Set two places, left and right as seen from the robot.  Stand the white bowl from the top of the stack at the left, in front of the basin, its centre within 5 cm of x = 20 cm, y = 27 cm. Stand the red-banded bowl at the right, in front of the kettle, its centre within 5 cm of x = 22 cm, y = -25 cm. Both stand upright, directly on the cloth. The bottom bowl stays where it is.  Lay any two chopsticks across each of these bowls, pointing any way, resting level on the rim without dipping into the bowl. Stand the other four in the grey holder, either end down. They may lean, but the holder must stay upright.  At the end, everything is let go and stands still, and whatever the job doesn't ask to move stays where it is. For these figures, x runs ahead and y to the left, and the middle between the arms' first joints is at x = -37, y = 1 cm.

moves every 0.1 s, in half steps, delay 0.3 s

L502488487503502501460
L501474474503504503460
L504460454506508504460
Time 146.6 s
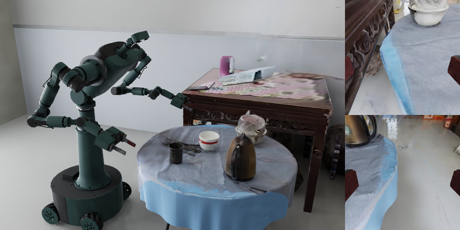C520 R451675599587535466464499407086e320656651 L539689795588537471466506406086e406670840

L505452438508512505477
L506446434508514505491
L506444430508514505500
L509444431508512505500
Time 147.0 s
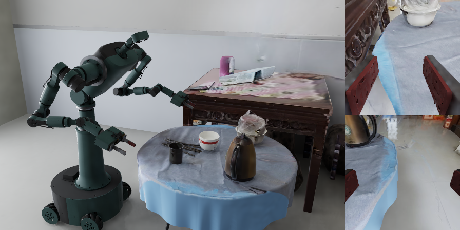C520 R451675599587535466464499407086e320656651 L539683787585542467461508408036e413673839

L509444431508512505500
L507450442506510504500
L506458453505508502500
L504476475
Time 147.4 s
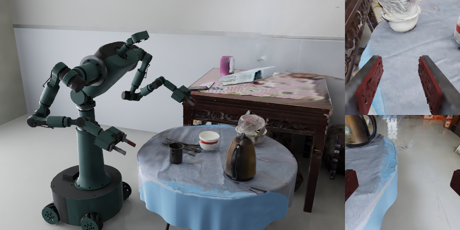C520 R451675599587535466464499407086e320656651 L540673772579549462451512414031e432680831

L502492495
hold
hold
hold
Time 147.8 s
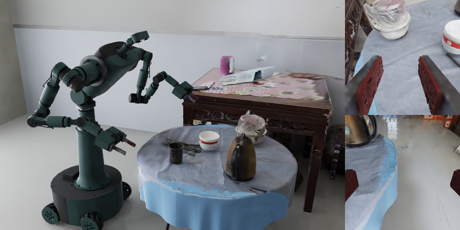C520 R451675599587535466464499407086e320656651 L541665764576551460447514417031e445682822

L502500493500502500500e505500496
L504508469503506501500e515500488
L506518440503512503500e528500477
L509524414504516505500e540498469
L510530392506520506500e553494459
L509532378508522505500e559490453
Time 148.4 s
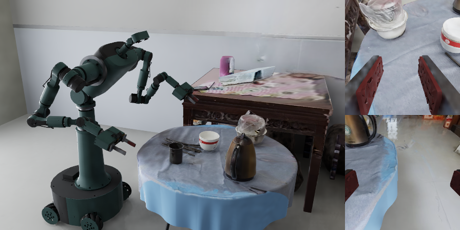C520 R451675599587535466464499407086e320656651 L541667759574552458444515419031e447682821

L506536370511524507500e566484446
L506538370512524509500e569478443
L507540374513524508500e572472442
L504540382514522510500e571466442
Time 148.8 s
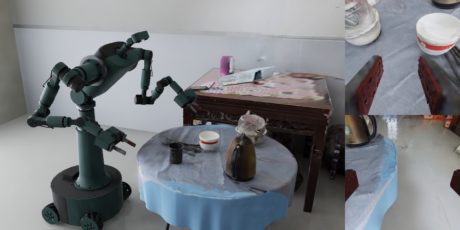C520 R451675599587535466464499407086e320656651 L543676735564559451431516430031e458680812

L504536394514520510500e568460441
L505534409516518509500e563456445
L507528425516514509500e558454449
L508522440513512508500e549454454
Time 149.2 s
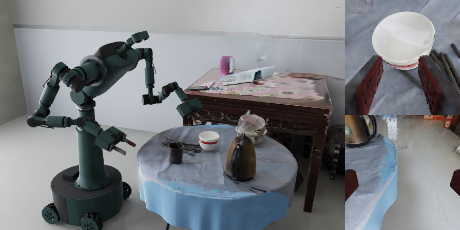C520 R451675599587535466464499407086e320656651 L543686708550569448419517445030e473674800

L508518452512508509500e541458462
L507514466509506507500e533464469
L506508476508504504500e522474479
L504504488e512484487
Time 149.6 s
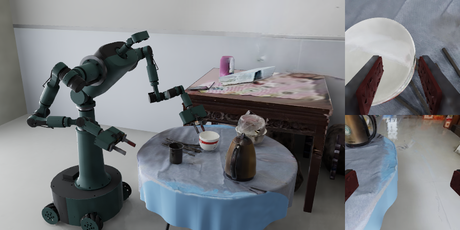C520 R451675599587535466464499407086e320656651 L544693694539578452412517455030e485665789

L502498495e505494496
hold
hold
hold
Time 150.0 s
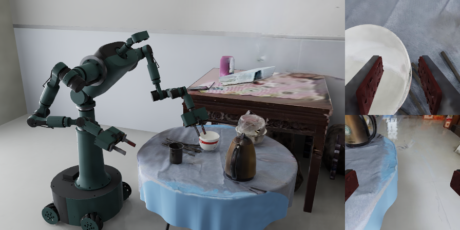C520 R451675599587535466464499407086e320656651 L545695689536581455411516458030e489660785

hold
L497504499
L495510498
L495510498
L496510499e465512481
L496508499e460514476
L493508498
